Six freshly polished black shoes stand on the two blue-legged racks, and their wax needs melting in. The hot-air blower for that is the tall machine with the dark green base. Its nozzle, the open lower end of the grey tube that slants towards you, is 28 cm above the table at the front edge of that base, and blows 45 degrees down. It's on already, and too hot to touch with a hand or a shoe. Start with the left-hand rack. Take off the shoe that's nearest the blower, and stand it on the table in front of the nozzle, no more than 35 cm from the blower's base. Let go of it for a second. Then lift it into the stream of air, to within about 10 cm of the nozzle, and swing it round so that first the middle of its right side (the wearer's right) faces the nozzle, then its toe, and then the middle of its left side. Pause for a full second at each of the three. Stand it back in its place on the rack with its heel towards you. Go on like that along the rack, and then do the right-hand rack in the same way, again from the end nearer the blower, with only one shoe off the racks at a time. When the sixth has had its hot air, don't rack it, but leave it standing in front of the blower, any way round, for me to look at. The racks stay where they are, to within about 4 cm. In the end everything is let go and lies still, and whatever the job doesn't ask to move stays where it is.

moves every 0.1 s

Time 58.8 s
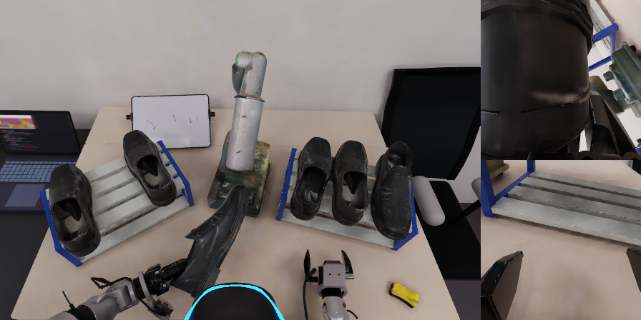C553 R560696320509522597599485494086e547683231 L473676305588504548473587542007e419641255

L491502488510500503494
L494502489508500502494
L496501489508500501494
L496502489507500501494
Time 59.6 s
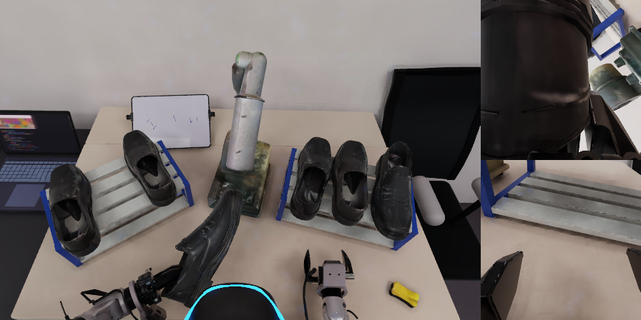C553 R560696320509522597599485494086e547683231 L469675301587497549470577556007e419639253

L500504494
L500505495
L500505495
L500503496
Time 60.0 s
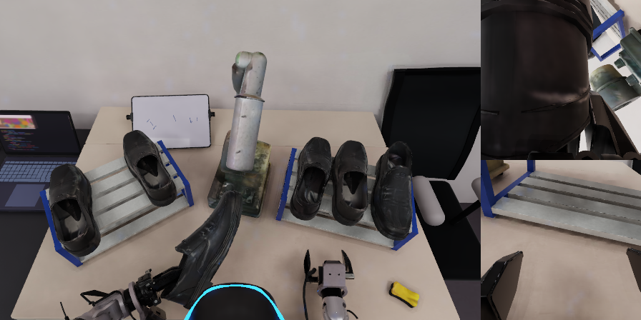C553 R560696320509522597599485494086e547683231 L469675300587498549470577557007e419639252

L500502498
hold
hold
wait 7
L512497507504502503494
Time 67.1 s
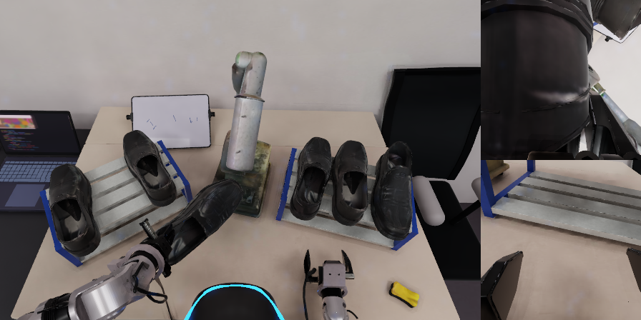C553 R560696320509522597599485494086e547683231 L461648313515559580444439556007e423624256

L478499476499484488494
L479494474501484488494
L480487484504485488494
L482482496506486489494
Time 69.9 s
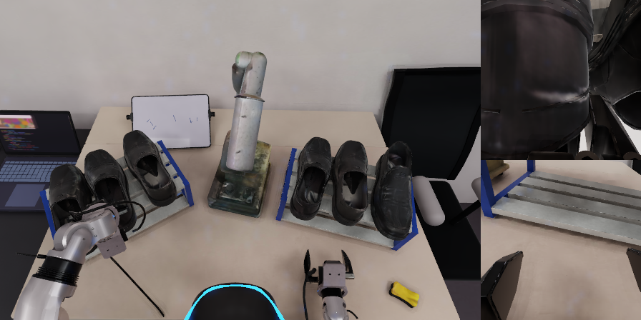C553 R560696320509522597599485494086e547683231 L414661333458568560414492449007e422630264

L508503505504502498494
L508505504503502498494
L507505503502502497494
L506505503502502497494
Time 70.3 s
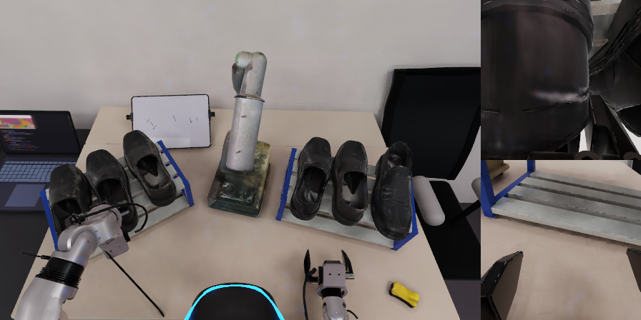C553 R560696320509522597599485494086e547683231 L414663333458567561414493449007e422630263

L505503502501503498494
L506502502501503498494
L506501501500503498494
L506501501500502498494
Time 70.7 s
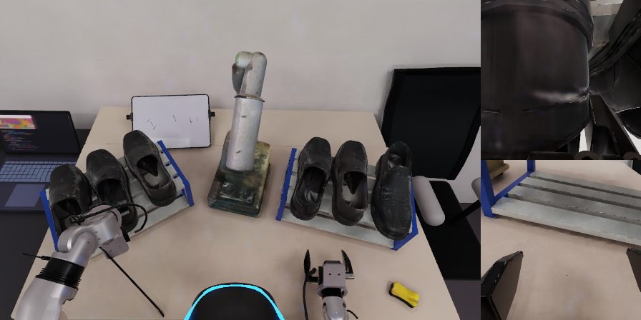C553 R560696320509522597599485494086e547683231 L414663333458567562414493449007e422630263

L506501501500502498494
L507501502501502498494
L506501502500502498494
L505501501
L503501501
L503500501
L502500501
L502500501
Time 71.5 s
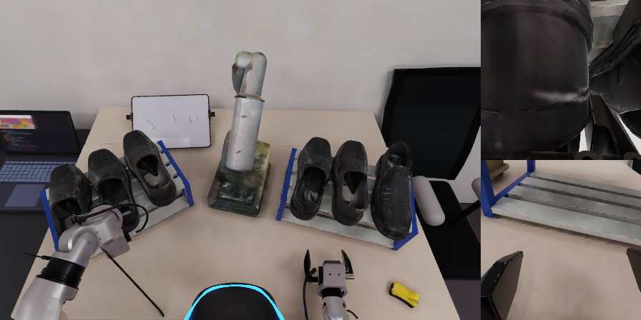C553 R560696320509522597599485494086e547683231 L415663334459567562414494450007e422630263

L502494500500501500520
L502489499500501500520
L501479494500500500515
L499475489
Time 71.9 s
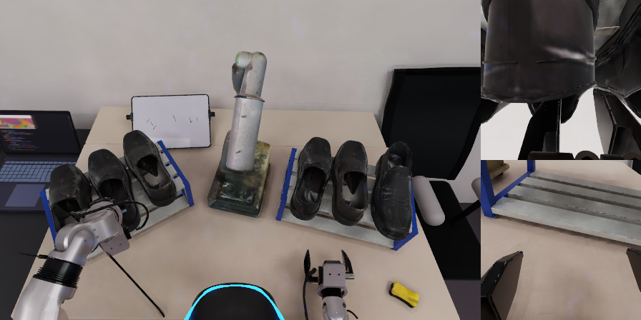C553 R560696320509522597599485494086e547683231 L417657334462566564412496452026e422629262

L493473476498497500500
L485475465497496500500
L477487462497496500500
L475497466497497501500
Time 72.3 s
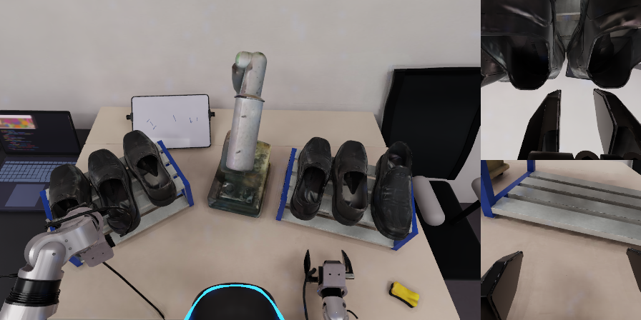C553 R560696320509522597599485494086e547683231 L411648323459567563415497448026e421628256

L477504474497498501500
L479505480498498501500
L479506484498498501500
L478506485498497501500
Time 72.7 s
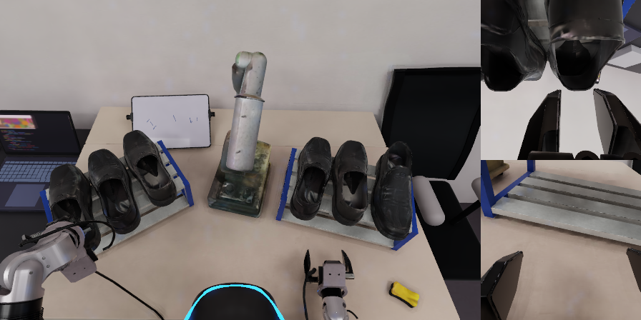C553 R560696320509522597599485494086e547683231 L405649316459567562415498447026e421628249

L482507487497497502500
L484507489497497502500
L486507491497497501500
L487507492497498501500
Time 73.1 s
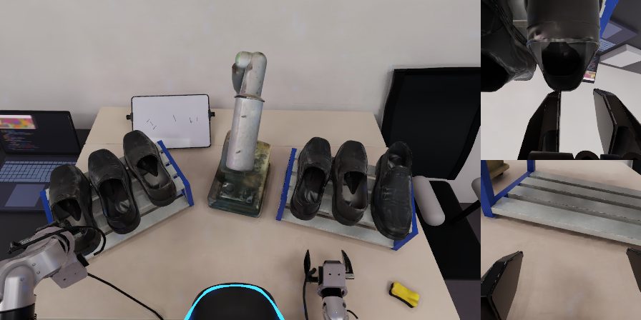C553 R560696320509522597599485494086e547683231 L401649314458566562416497446026e421628247

L488507492497498501500
L488507491497497501500
L488507492497497501500
L490507493497498501500
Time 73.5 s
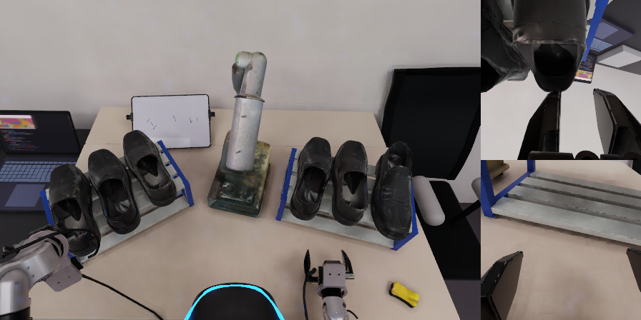C553 R560696320509522597599485494086e547683231 L399649313458566562416498445026e421629246

L493507494497498501500
L495506495497498501500
L496506496497498501500
L496506497497499501500
L496506497497499501500
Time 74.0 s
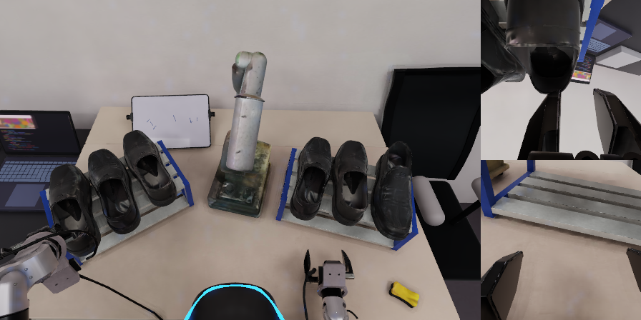C553 R560696320509522597599485494086e547683231 L398650312457567561417497445026e421629245

L497505497497499501500
L498503498
L499502499
hold
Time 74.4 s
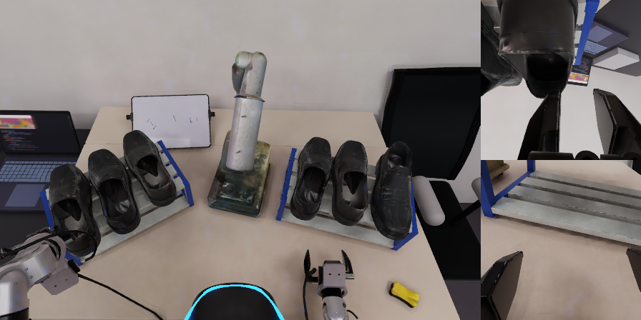C553 R560696320509522597599485494086e547683231 L397651311456568559417495444026e421629245

hold
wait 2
L496511506
L494520511500499500500
L493518511
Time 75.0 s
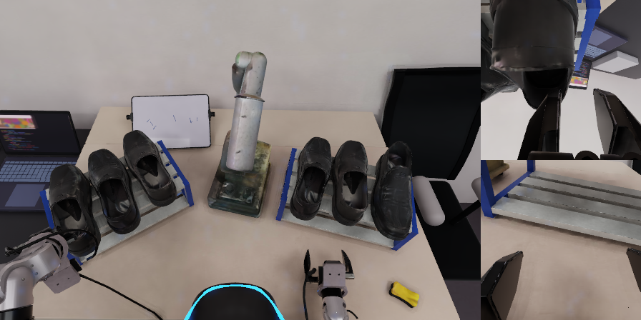C553 R560696320509522597599485494086e547683231 L396654312456568558418495444026e421629246

L495514511
L495512511
L494513510
L494510508
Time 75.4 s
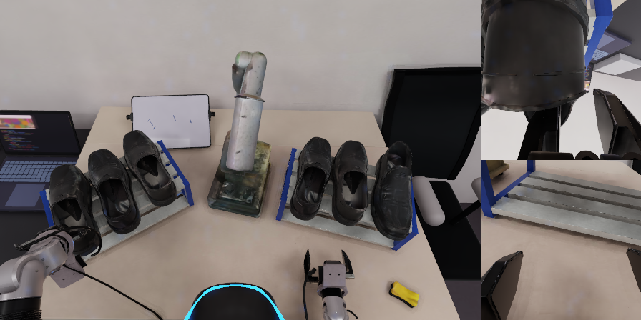C553 R560696320509522597599485494086e547683231 L394661316456569558417495444026e421629249

L495507506
L496505506
L496505505
L496505505
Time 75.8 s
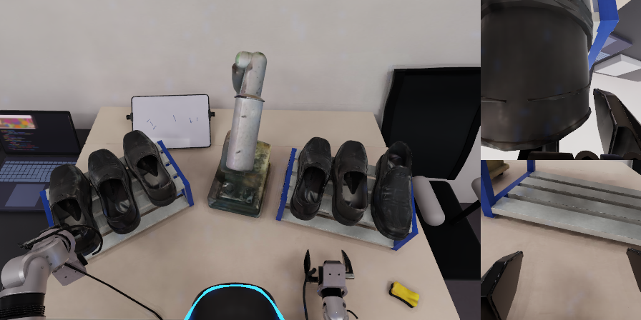C553 R560696320509522597599485494086e547683231 L393663318456568558418495444026e421629250

L496505505
L497503504
L497500502501500500474
L498499501501500500474
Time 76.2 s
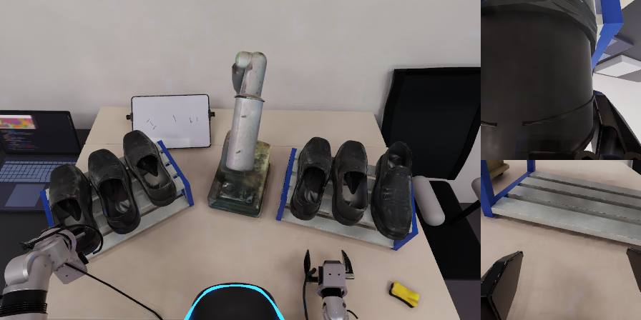C553 R560696320509522597599485494086e547683231 L393665319456568558418495444013e421629251

L499499501501500500488
L500499501501500500495
L500499501501500500494
L500499501501500500494
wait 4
L500483499
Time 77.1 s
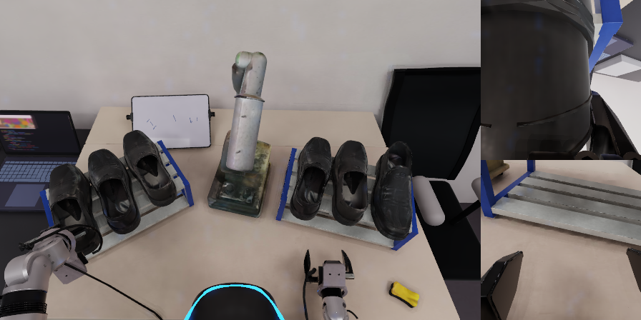C553 R560696320509522597599485494086e547683231 L392665319456568558418495444006e421629251

L501468498502500501494
L503449492506500503494
L505438489511500505494
L514437487511504506494
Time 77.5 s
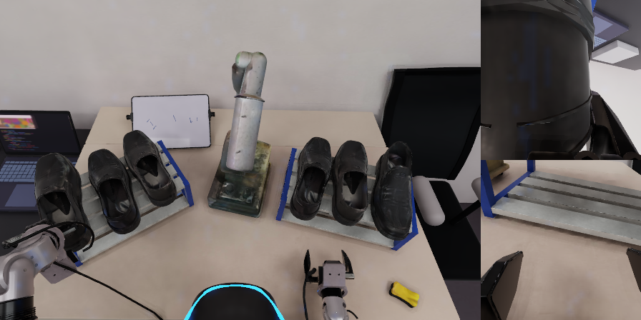C553 R560696320509522597599485494086e547683231 L393649316453563562418494443006e421628249

L525439490511508506494
L534452495510512505494
L539465498508514505494
L538476500505514505494
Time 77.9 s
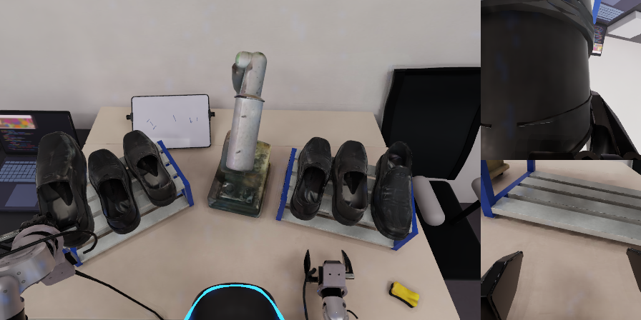C553 R560696320509522597599485494086e547683231 L403635314458554573412494453006e421628247

L541485502503516505494
L543492503501516505494
L541497503500515505494
L541498501500515506494
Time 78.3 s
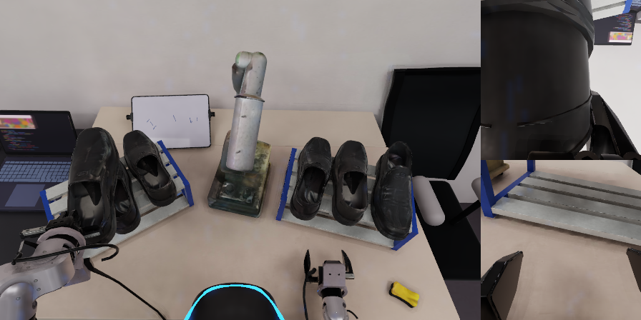C553 R560696320509522597599485494086e547683231 L417633315469552579405488470006e421628247

L542499499501516507494
L538499498501514506494
L537500495501515506494
L537500492500515506494
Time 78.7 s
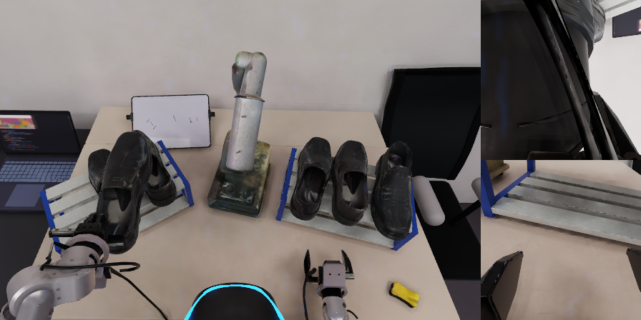C553 R560696320509522597599485494086e547683231 L430635314480552583403480489006e421628247

L531500492500513505494
L532500489500514506494
L533500486501516508494
L527499489501513506494
